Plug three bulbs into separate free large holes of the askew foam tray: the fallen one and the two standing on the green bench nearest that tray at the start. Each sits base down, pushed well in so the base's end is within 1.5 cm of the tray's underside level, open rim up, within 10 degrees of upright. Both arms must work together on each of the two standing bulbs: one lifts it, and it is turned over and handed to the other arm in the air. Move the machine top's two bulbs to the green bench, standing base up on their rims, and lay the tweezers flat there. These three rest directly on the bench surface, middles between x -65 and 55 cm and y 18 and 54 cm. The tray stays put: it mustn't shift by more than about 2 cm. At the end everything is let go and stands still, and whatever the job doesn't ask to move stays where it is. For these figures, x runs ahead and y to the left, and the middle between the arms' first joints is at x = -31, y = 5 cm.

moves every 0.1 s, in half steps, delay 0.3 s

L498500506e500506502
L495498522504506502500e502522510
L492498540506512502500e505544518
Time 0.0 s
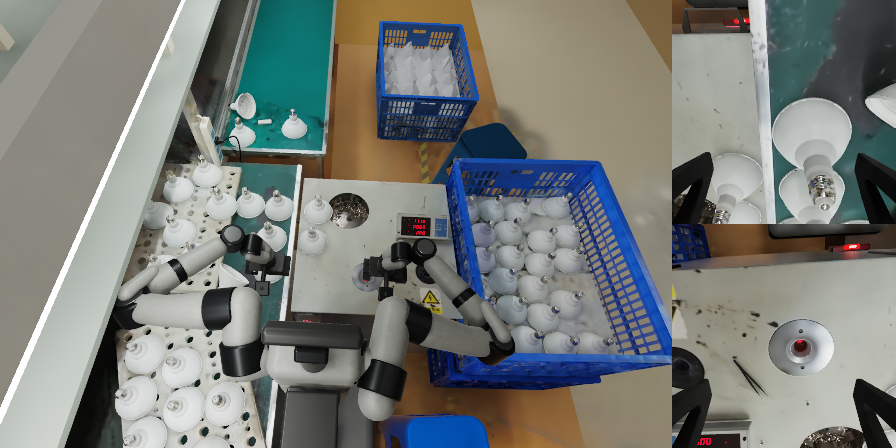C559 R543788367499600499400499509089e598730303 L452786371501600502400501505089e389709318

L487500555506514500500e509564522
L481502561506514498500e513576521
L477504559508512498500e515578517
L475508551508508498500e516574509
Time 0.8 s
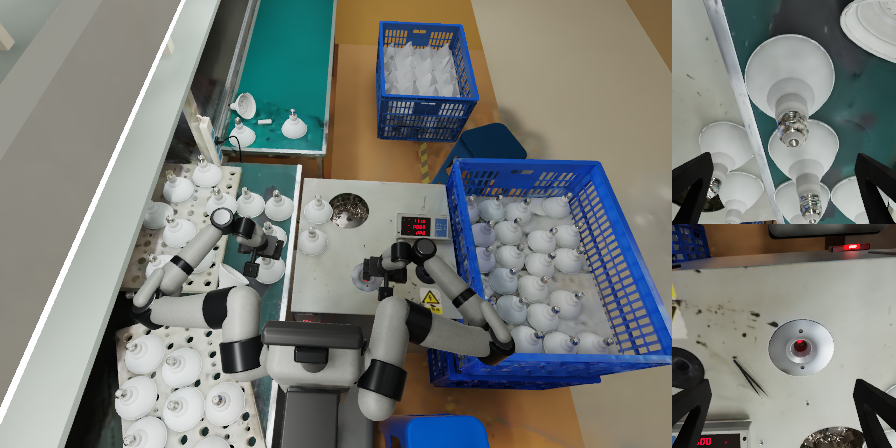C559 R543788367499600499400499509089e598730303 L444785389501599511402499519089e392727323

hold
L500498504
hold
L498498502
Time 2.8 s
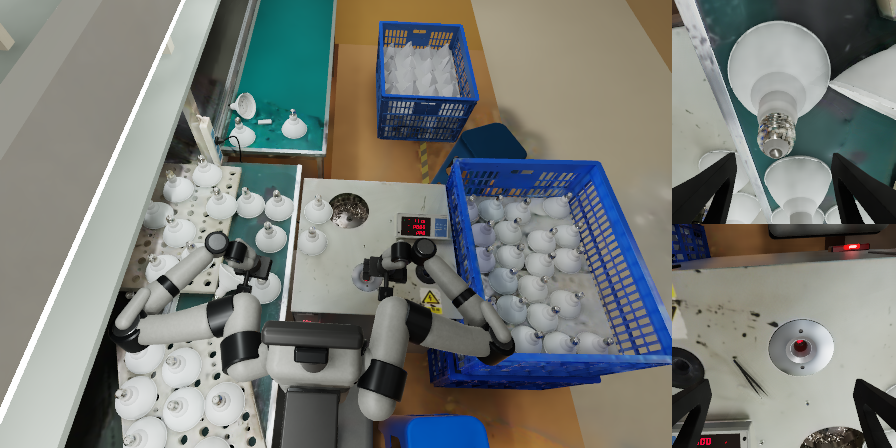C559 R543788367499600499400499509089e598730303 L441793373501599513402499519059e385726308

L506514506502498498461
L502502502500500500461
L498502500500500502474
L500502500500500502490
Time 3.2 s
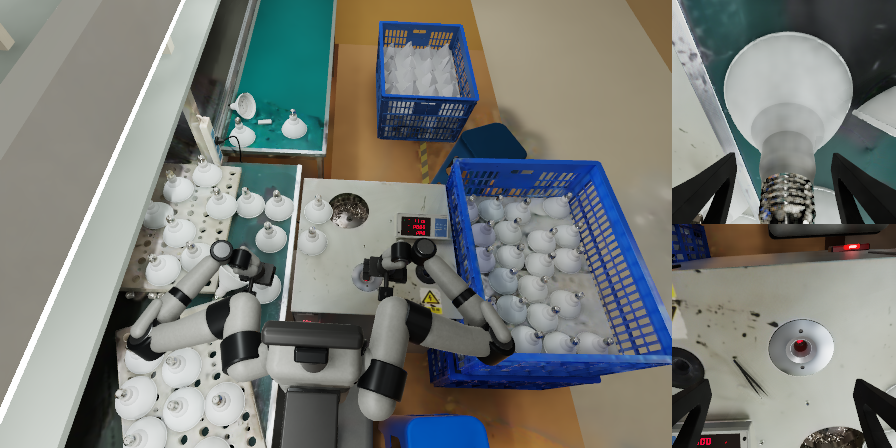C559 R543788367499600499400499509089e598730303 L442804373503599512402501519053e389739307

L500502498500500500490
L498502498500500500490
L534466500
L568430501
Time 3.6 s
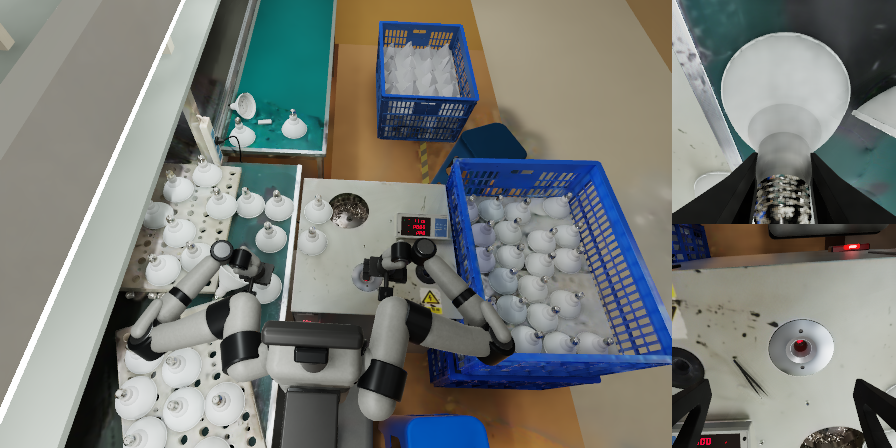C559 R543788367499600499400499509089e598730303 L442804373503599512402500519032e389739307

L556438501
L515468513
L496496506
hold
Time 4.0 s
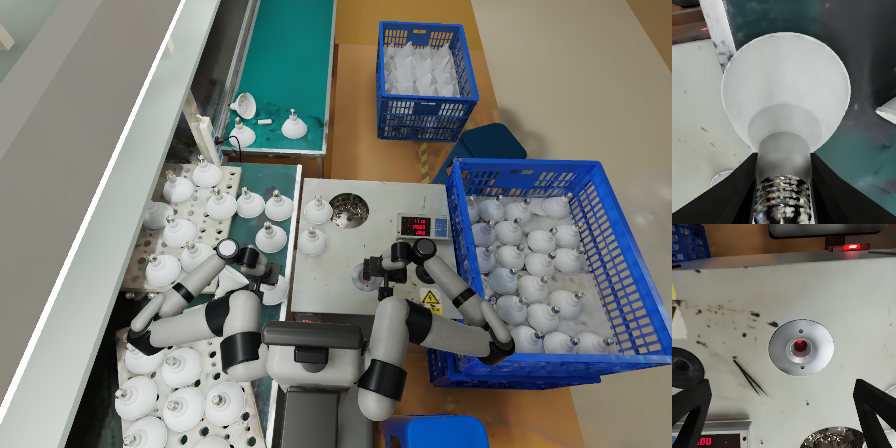C559 R543788367499600499400499509089e598730303 L450798372503599510402501519032e389737310

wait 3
L504502500498498498490e500502502
L518502495493498488490e502506500
L536500490489496475490e504510498
L559492487484494459490e504516494
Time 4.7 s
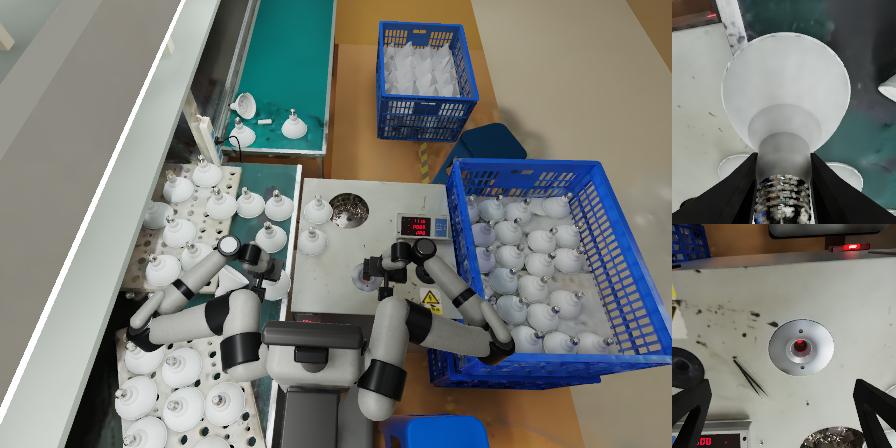C559 R543788367499600499400499509089e598730303 L451795373503599512402501520032e389736311

L571484486481490447490e506522492
L578474492481486437490e507526490
L578460498479482431490e507530488
L574444506478480427490e509532488
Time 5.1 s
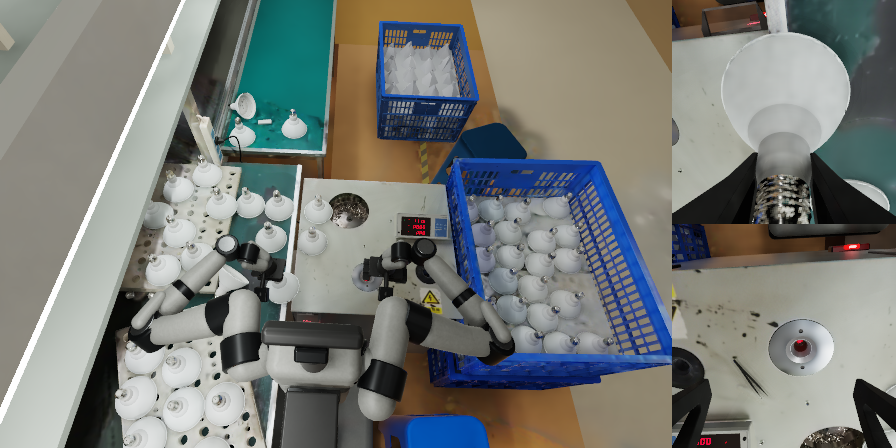C559 R543788367499600499400499509089e598730303 L458795371522597504403521515032e389737311

L567426521480476423490e511532487
L552414531480474419490e511532487
L532408542482472419490e513532485
L511406552486470423490e513530485
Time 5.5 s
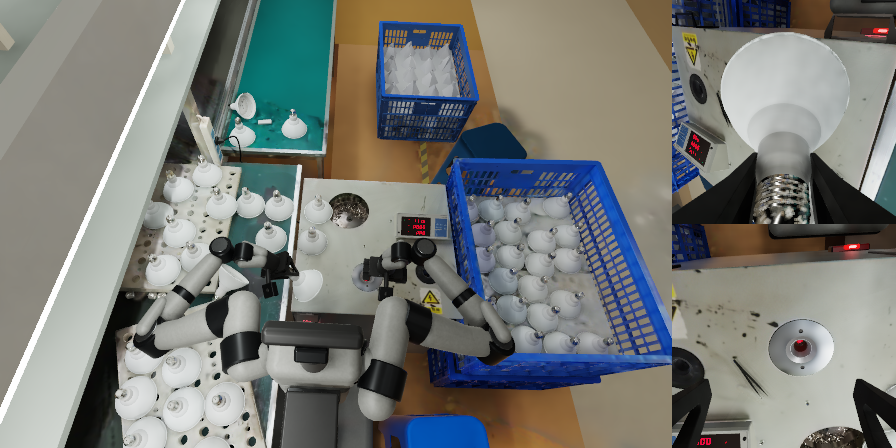C559 R543788367499600499400499509089e598730303 L473786371565576496424565497032e391743309

L491408553490470428490e511528485
L475418553491470434490e511524485
L464430550493472442490e511522487
L462444542496476452490e509520490
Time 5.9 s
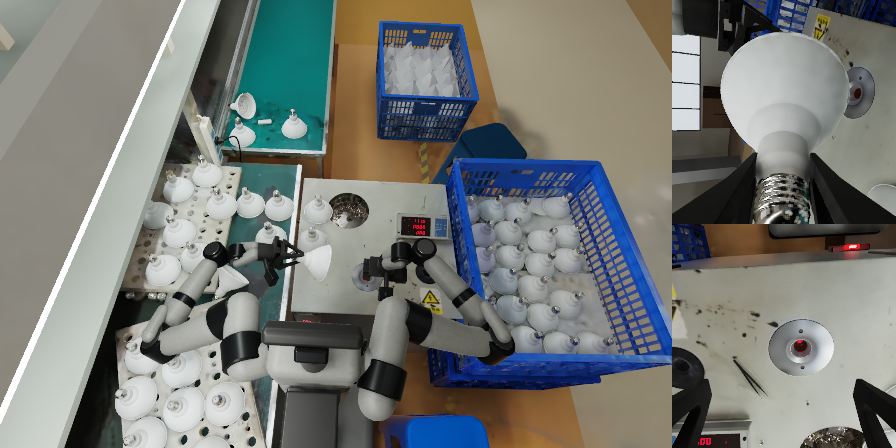C559 R543788367499600499400499509089e598730303 L478768380595530506472593476032e393748306

L466456534496482464490e508514492
L479472521499488478490e506510496
L490484508499494490490e502504498
L496492502
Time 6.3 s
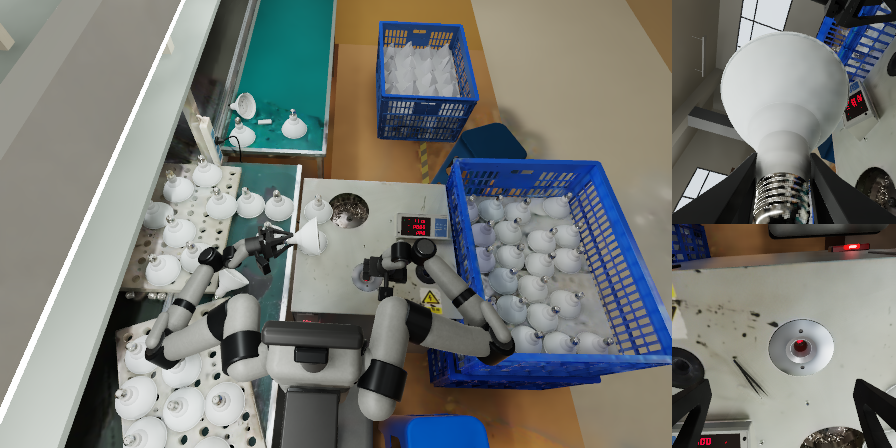C559 R543788367499600499400499509089e598730303 L471756389597496523511595470031e395752304

L498494500
L500492500
L502492500
L500492500
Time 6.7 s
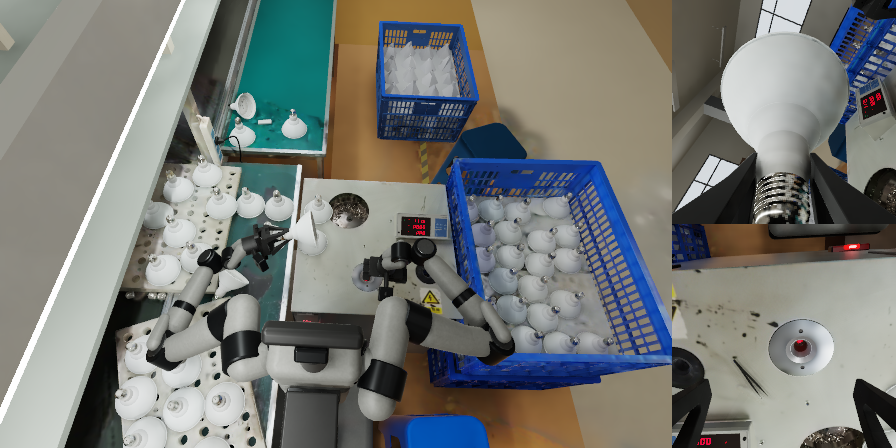C559 R543788367499600499400499509089e598730303 L469754391596490527519593469031e395753303

L500494500
hold
hold
hold
R494502500498500504500e498504500
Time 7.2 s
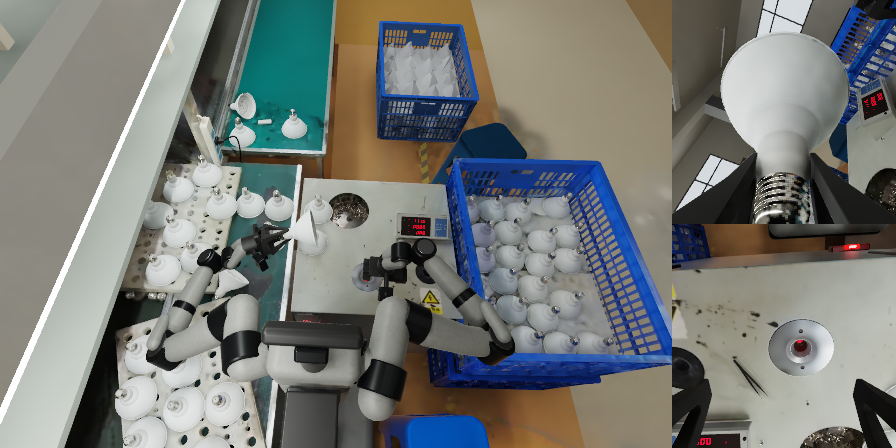C559 R543788367499600499400499509089e598730303 L469753391596489527519593469031e395753303

R478506505497502518500e496514502
R454510510494504536500e490526506
R431508515491506553500e485540511
R413502518487508567500e477550515
R401488525486510579500e471556517
R395472529484512587500e465560522
R398456535485514591500e459562524
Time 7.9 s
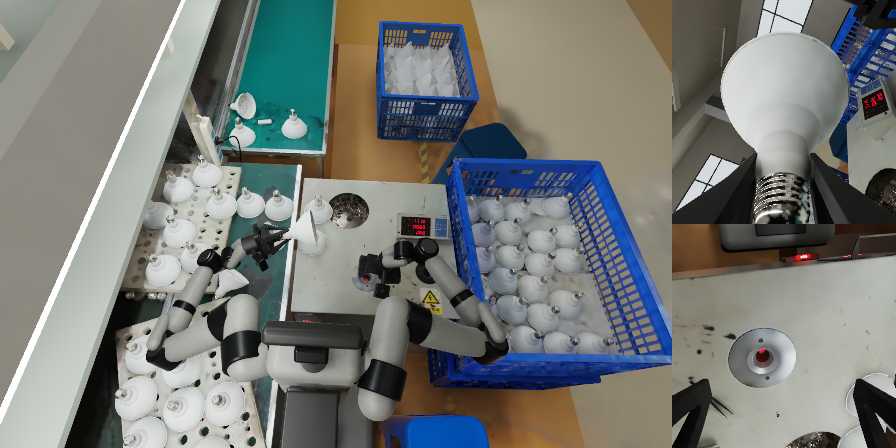C559 R533790369471596494405472514089e595736304 L469753391596489527519593469031e395753303

R408442539485516593500e453560524
R422434542485516593500e451556526
R438432541484516589500e449550527
R456434542486516581500e449544527
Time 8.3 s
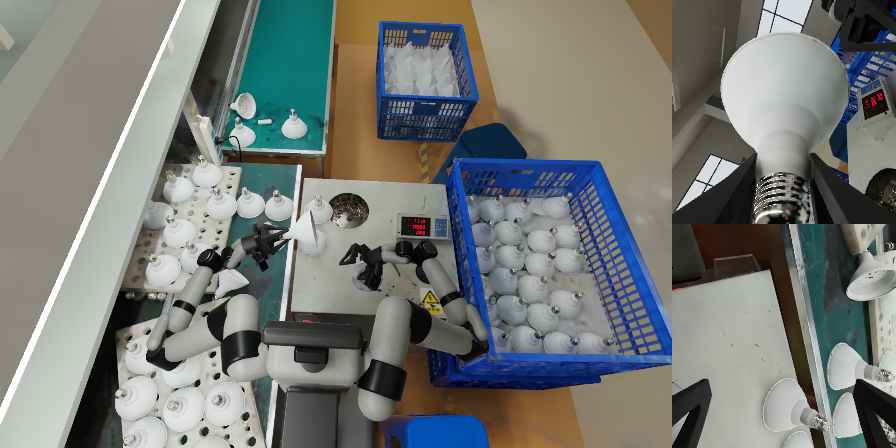C559 R513784375421560490439425527089e588747308 L469753391596489527519593469031e395753303

R472440539488514571500e453536522
R484450533489512557500e461528520
R491462524492510542500e471518515
R497476514495506526500e483510511
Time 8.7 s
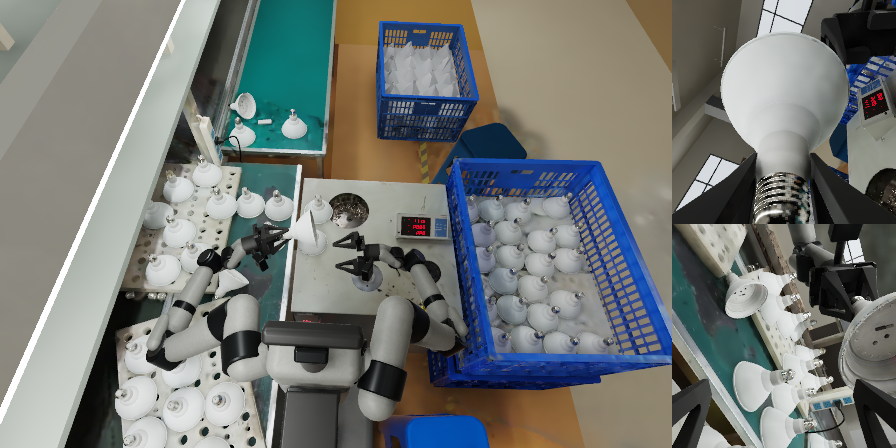C559 R503772383400505497495409541089e579757313 L469753391596489527519593469031e395753303

R498492506499502510500e490504506
R498496502
R500496502
R500496502
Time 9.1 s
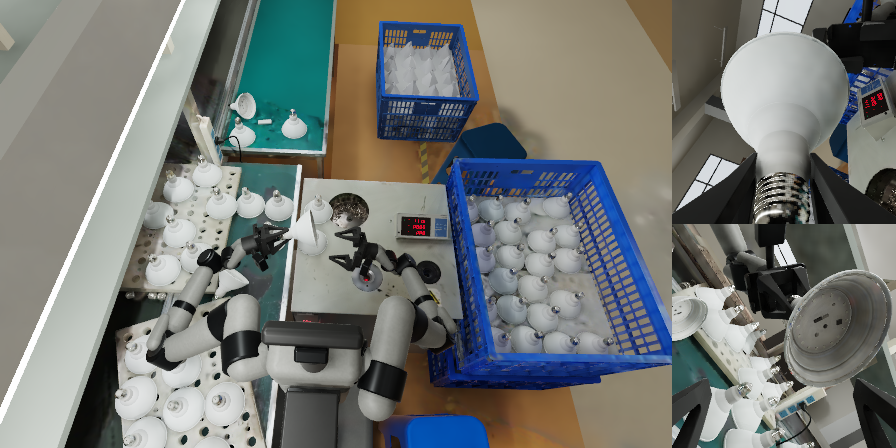C559 R501766387402480504520413545089e574760316 L469753391596489527519593469031e395753303

hold
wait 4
R474494501498500504460
R448488501498502508460
R428486498499502510460
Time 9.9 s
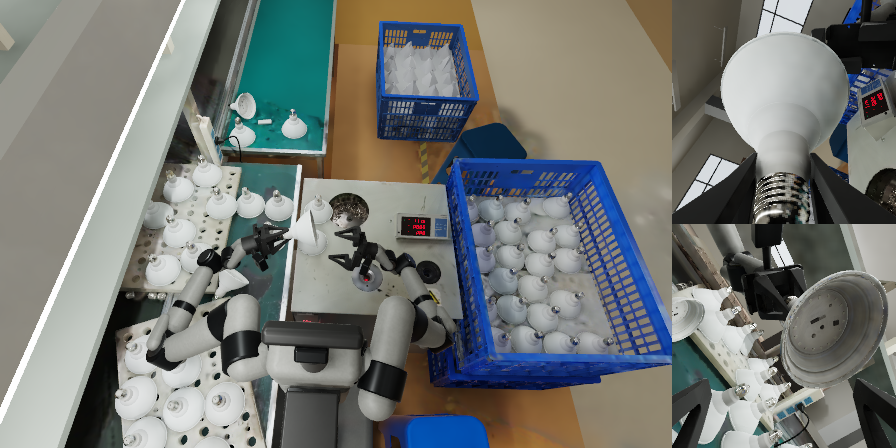C559 R501766387402479504521413545089e573761316 L469753391596489527519593469031e395753303

R428490494498502508475
R444490499498502504491
R458488500
R478496499500500500470
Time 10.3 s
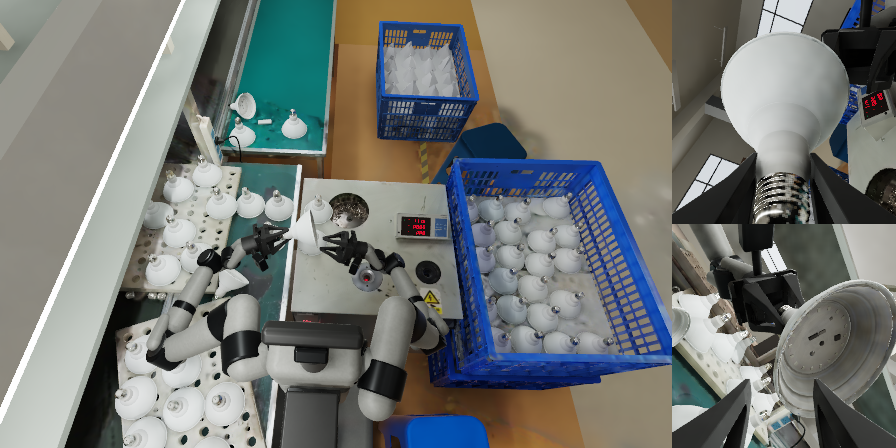C559 R492763388404474505525414545035e569765315 L469753391596489527519593469031e395753303

R490500497500498500470
R498504498498500500485
R498502498498500500495
R498502498498500500495
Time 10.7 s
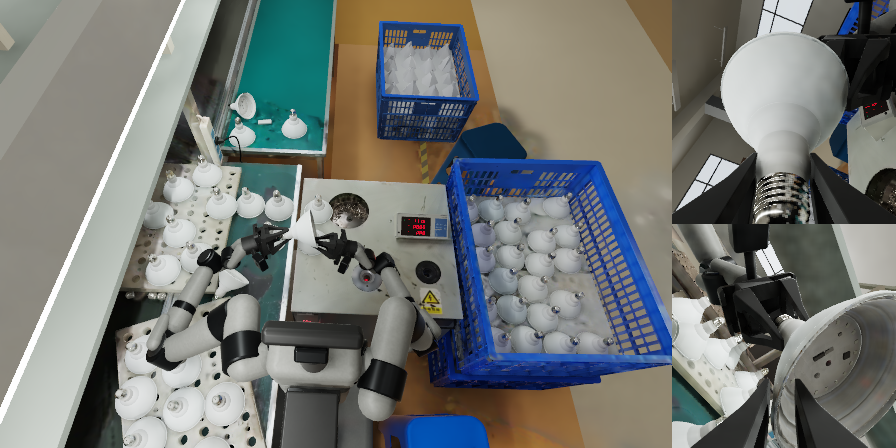C559 R485761388404473505527414544011e565768315 L469753391596489527519593469031e395753303

R498502498498500500495
L500502500500500500530
L500502500500500500530
L502502498500502500521
hold
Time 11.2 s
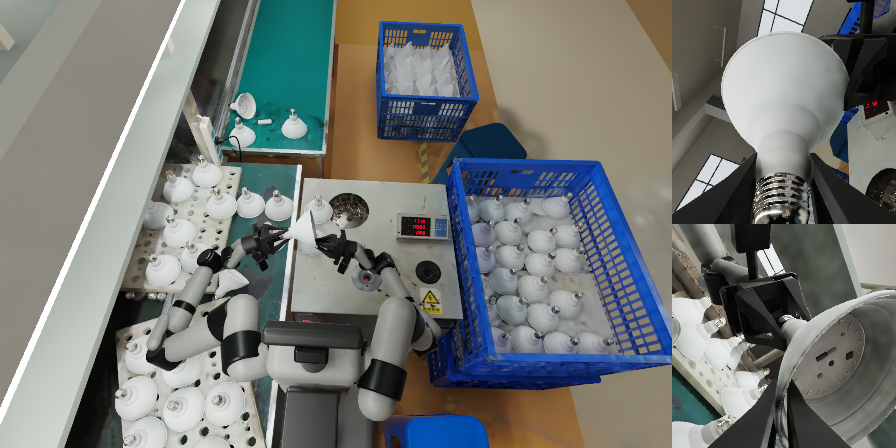C559 R485761388404473505526415545006e565768315 L469753391596489527519593470035e395753303

hold
hold
hold
R514498505 L472504491
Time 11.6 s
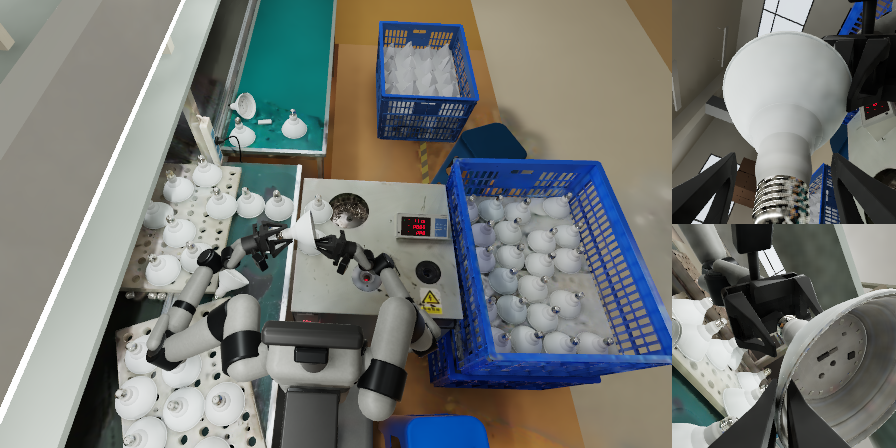C559 R484761387404473505527415545006e565768315 L469753391596489527520593470059e395753303

R526496509 L441508485
R532500508 L425510486
R527502479 L449514487
R520502453 L472508491
R513504443 L482502497
R508514468 L488500499
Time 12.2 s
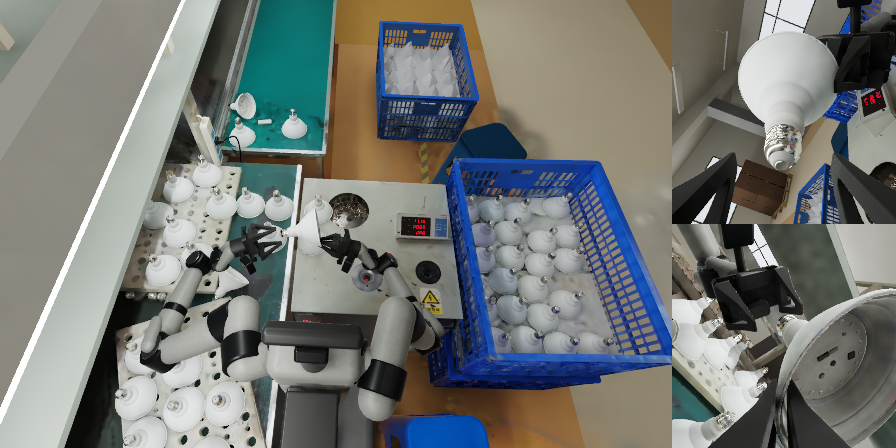C559 R488760388404472505527415546006e567766314 L460754388596488526519593470059e393750301

R509510476 L494500500
R507504476
R507500474
R505510478
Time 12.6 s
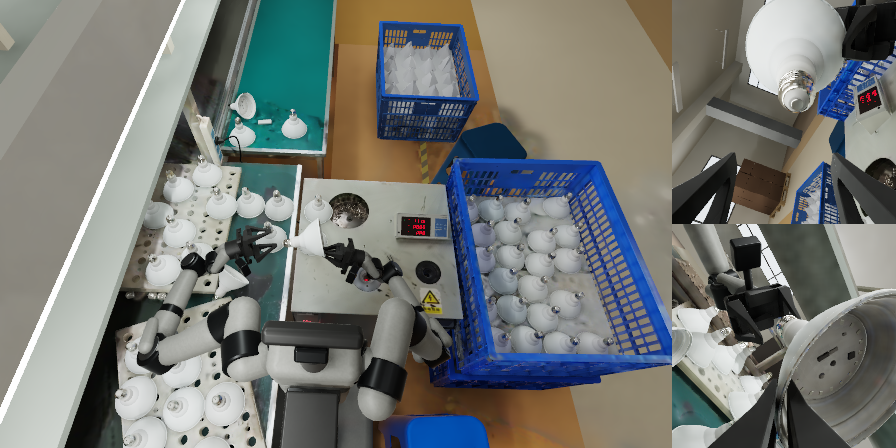C559 R491761379404472505527415546006e572767307 L457755387596489526519593470059e392749300

R505508484
R505504488
R505504490
R503504490
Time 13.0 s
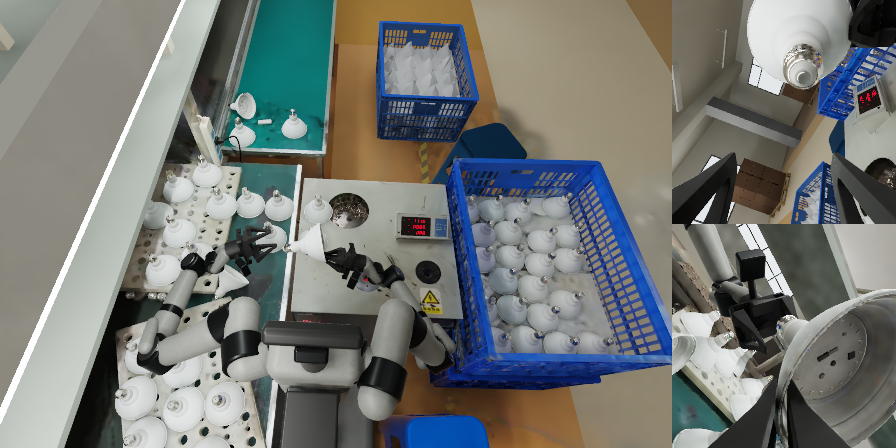C559 R492760375404472505527415546006e574767303 L457755387596489526519593470059e392749300

R503504490
R503504490
R504504492
R502504496
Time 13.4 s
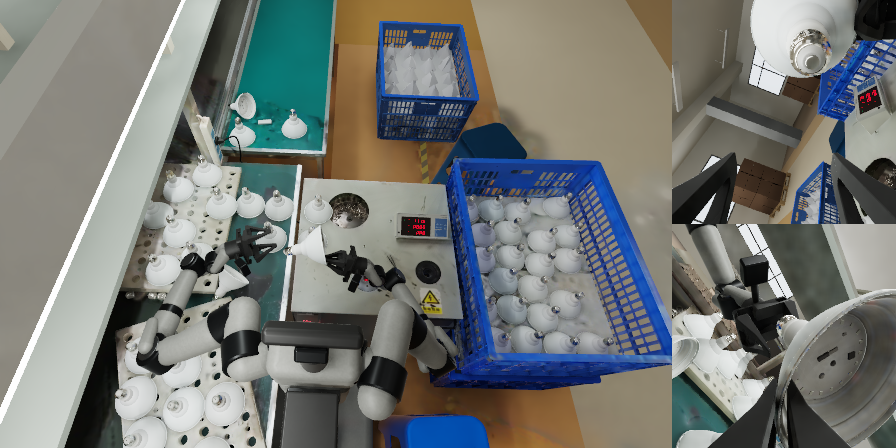C559 R492760373404472505527415546006e574767301 L457754387596488526519593470059e392749300

hold
hold
hold
hold
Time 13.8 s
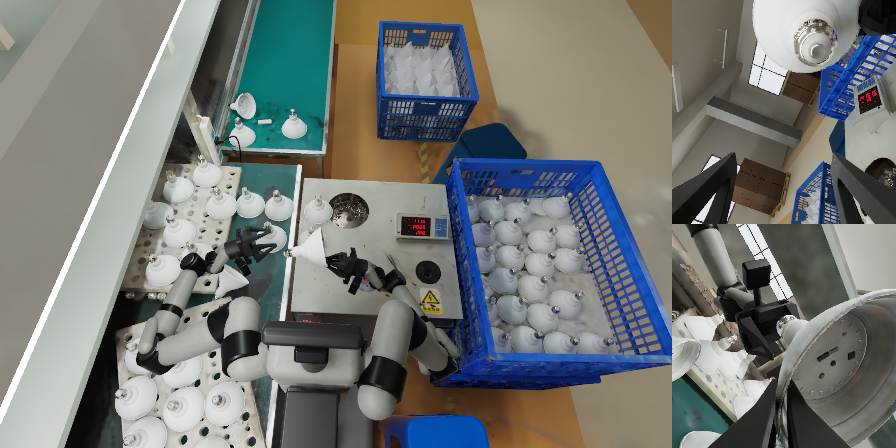C559 R492760371404472505527415546006e575767300 L457754387596488526520593470059e392749300

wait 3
L500504504500498502500e502502502
L503514518499498510500e502500510
L508528536495498518500e505498526
L515544553494498530500e506494542
L519548565492498538500e511490552
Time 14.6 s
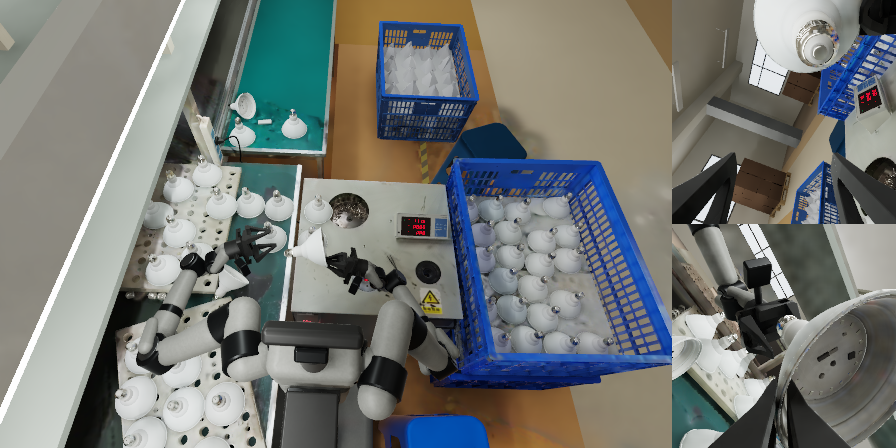C559 R493760371404472505527415545005e575767300 L456755388596489527519593469059e392749301

L522554573488500545500e513486563
L524558575487502551500e518478573
L524562575485506557500e520468579
L519558569483508561500e524458583
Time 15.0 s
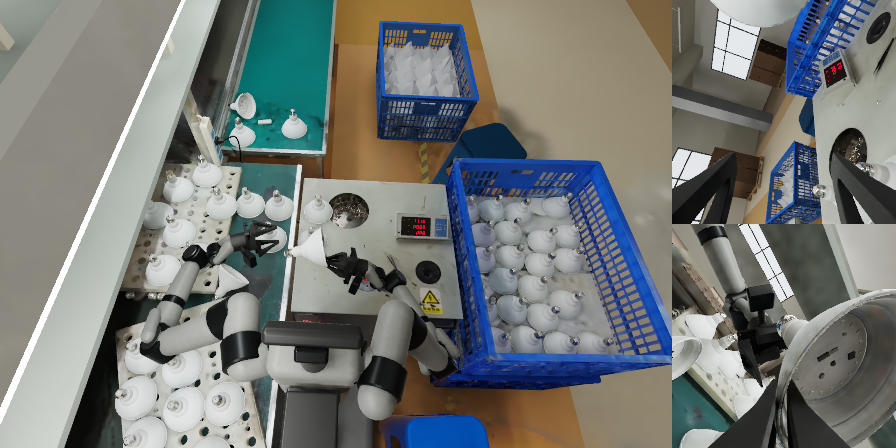C559 R493760371404472505527415545005e575767300 L459766397595513528499593462059e393747308

L511552564483508567500e526448581
L501544554486508571500e528440577
L486534547486508573500e532432573
L470522540486508573500e535428566
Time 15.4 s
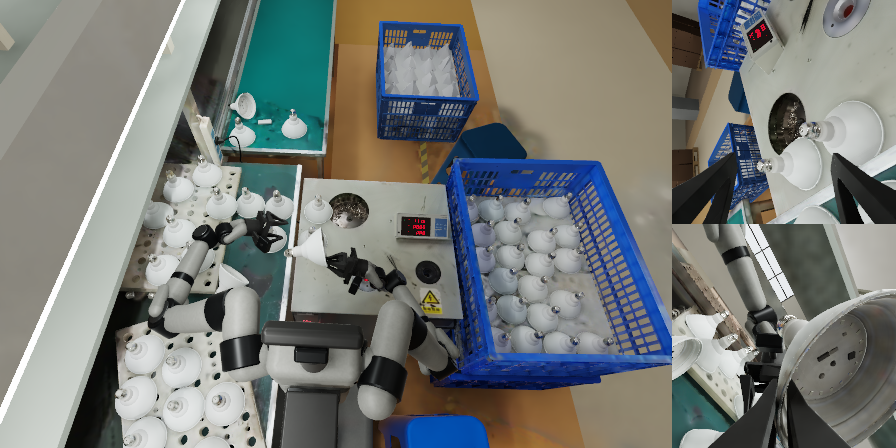C559 R493760371404472505527415545005e575767300 L462782410582554519461578451059e397740323

L454506536488506573500e535428558
L446488533489504569500e534428548
L445476527493500560500e532434536
L449472523497498552500e527444527
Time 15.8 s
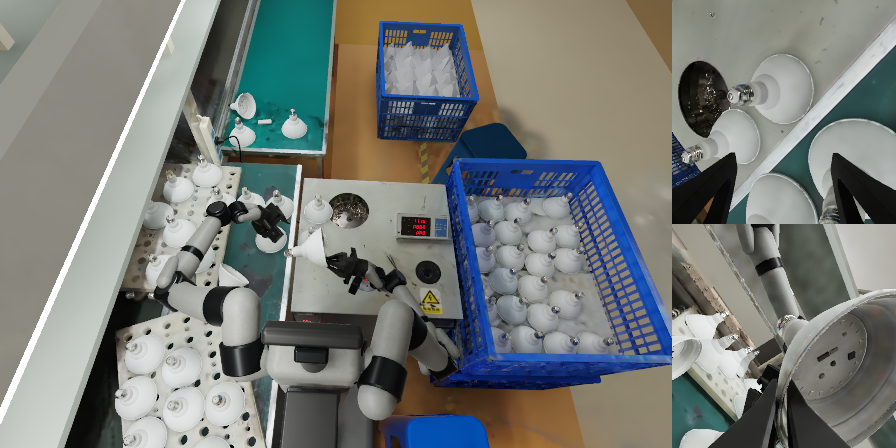C559 R493760371404472505527415545005e575767300 L456791417546589506427541446059e402728336

L459472518498500540500e521458519
L475480513499500524500e515476513
L492490506501500510500e508490506
hold
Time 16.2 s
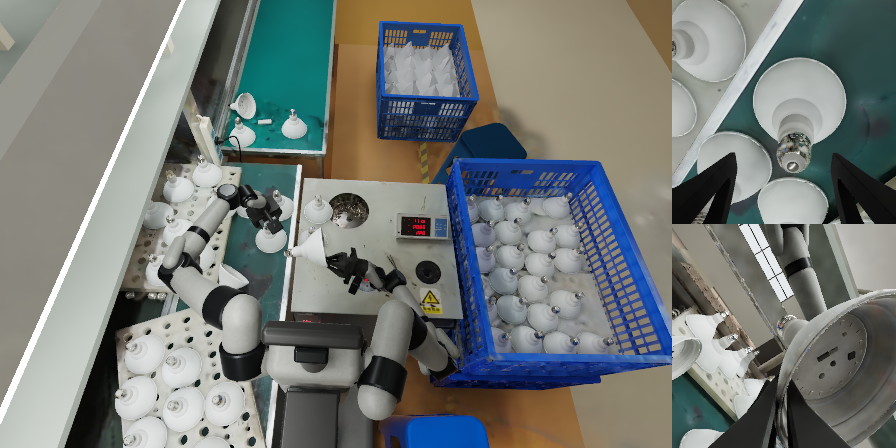C559 R493760371404472505527415545005e575767300 L445789421508600500417507444059e407717342

hold
hold
hold
hold
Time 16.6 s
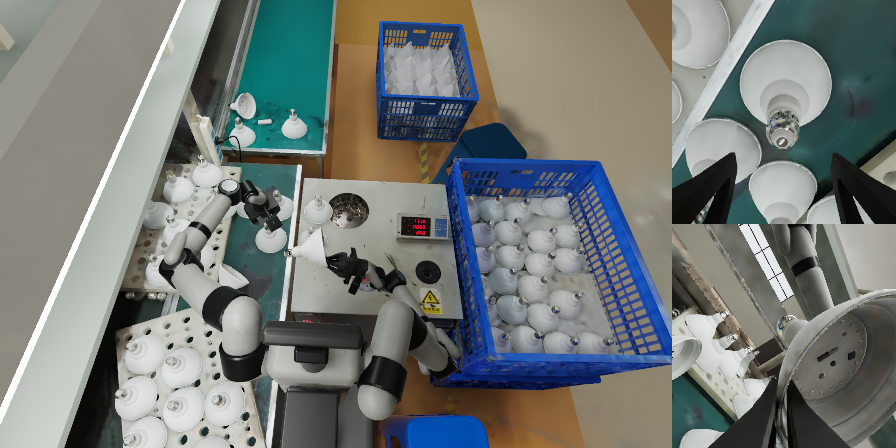C559 R493760371404472505527415545005e575767300 L443787422502600500417501444059e409714344

hold
hold
hold
hold
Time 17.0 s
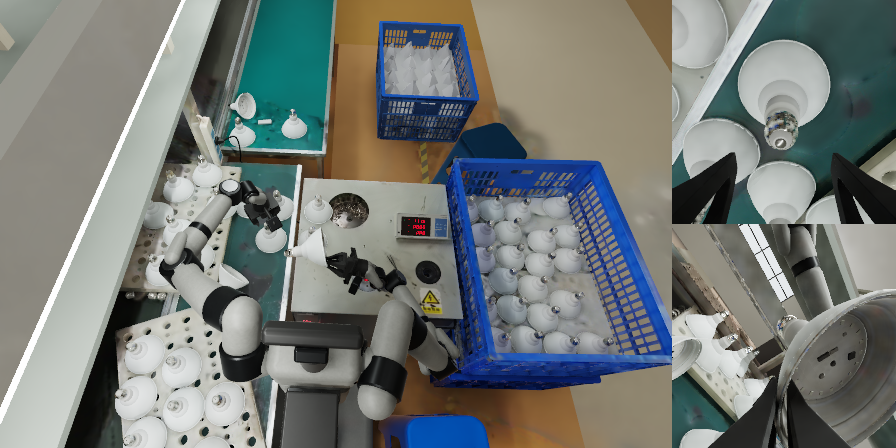C559 R493760371404472505527415545005e575767300 L443787422501600500417500444059e409714344

hold
R492506500500500498495e494504502
R468520504498498492495e482510509
R432540505493494486495e467520520
R392556501491488480495e447528531
R364562499493482472495e430530544
R337558488494476466495e417528552
R316552473498472462495e405522561
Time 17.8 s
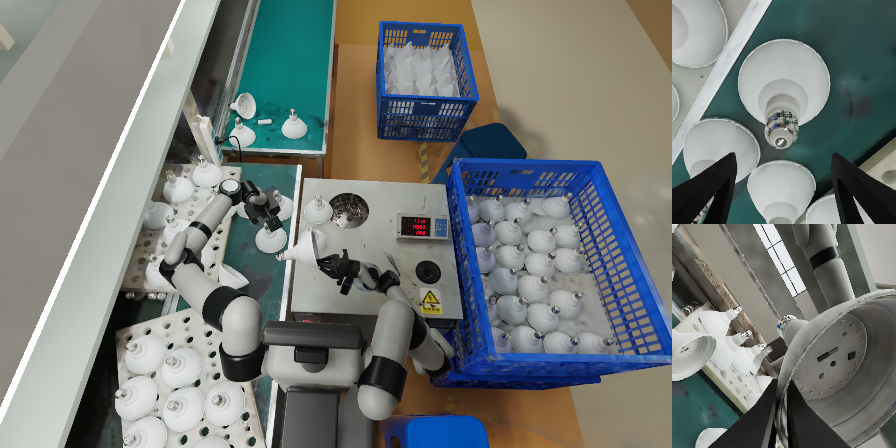C559 R484767371402480504520415549005e571769302 L443787422500600500417500444059e409714344

R303544454504466456495e393512565
R303532440510464451495e385500570
R312518431519462449495e381486570
R332506426527462447495e379472568
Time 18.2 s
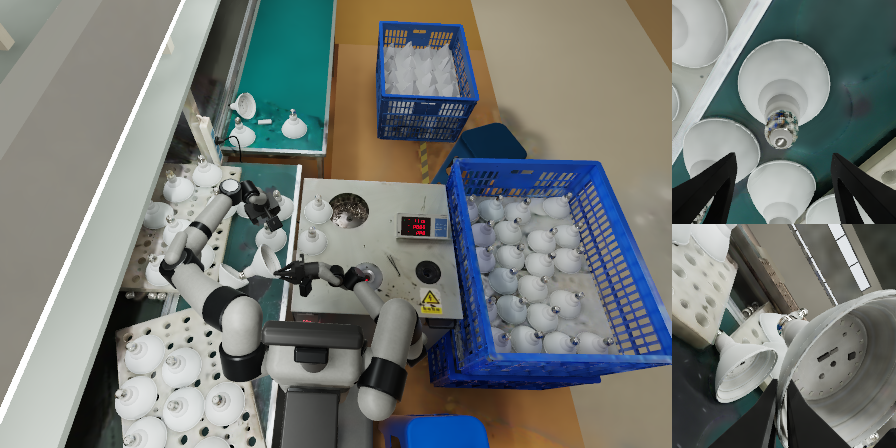C559 R450782367401507487487417554005e554774311 L443787422500600500417500444059e409714344

R356496431535468446495e383460564
R381486442543474448495e391450556
R406480457548480452495e398442547
R427472476546486458495e408440539
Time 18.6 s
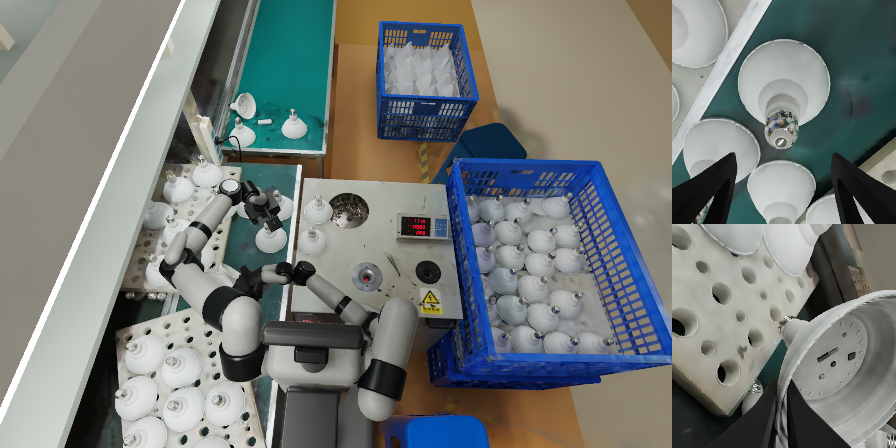C559 R415789352418547467444425534005e532771324 L443787422500600500417500444059e409714344

R445468487544492464495e421442530
R460468496539496470495e437448521
R472470499531498478495e455460514
R484480505519500487495e472474507
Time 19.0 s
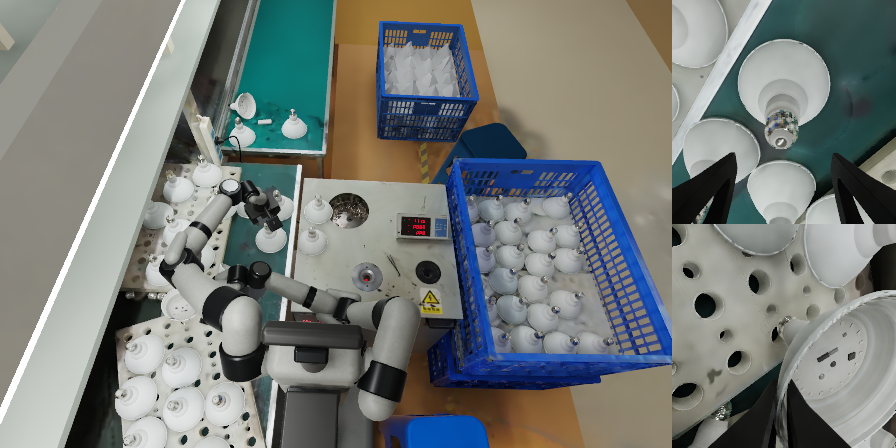C559 R397786343443579478418443505005e513761332 L443787422500600500417500444059e409714344

R496494502508500496495e490488504
hold
R502504500
R502504498
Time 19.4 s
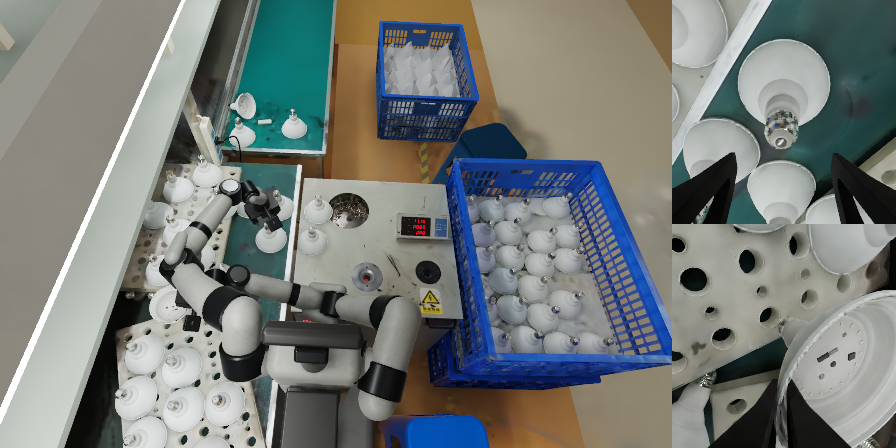C559 R392781343453588492412453495005e505754334 L443787422500600500417500444059e409714344

R502504498
hold
hold
hold
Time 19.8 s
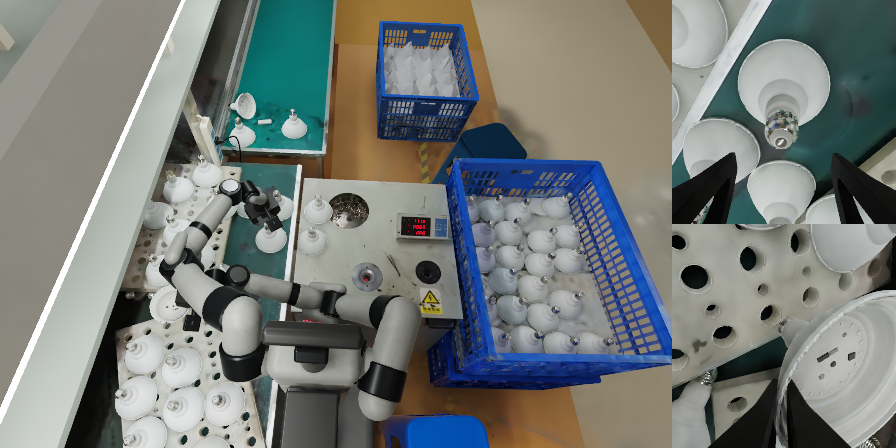C559 R392781343453588493412453495005e505754335 L443787422500600500417500444059e409714344

R502510500 L500530502
R504518500500498498495 L502560504
R504520500 L506560502
R504522500500496500495 L506566494
R504520500e508494510 L504560498
R504516500e508492510 L504544500
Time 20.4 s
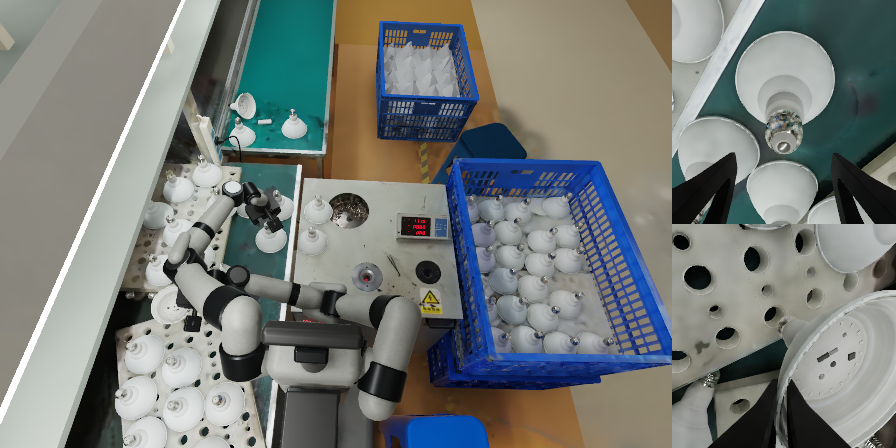C559 R393783343455589493411454495005e505754335 L442792423499600501417499444059e411716345

R502514500 L506524496498500498461
R498514500 L504506500500500498461
R498516498 L500502502500500498475
R500516498 L498502500500500498490
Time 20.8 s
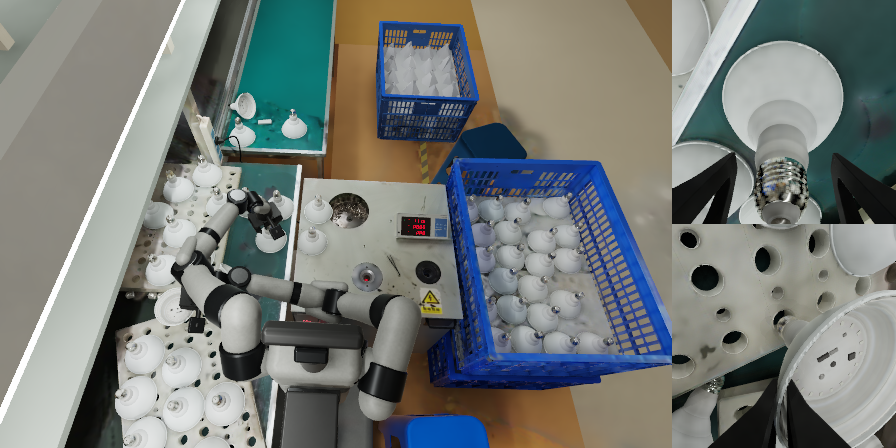C559 R393787343455589493411454493005e506753336 L443803422499600500417499444052e413722346

R498514498 L500500500500500498490
R498516500 L500500500502500498490
R498520498
R498524498
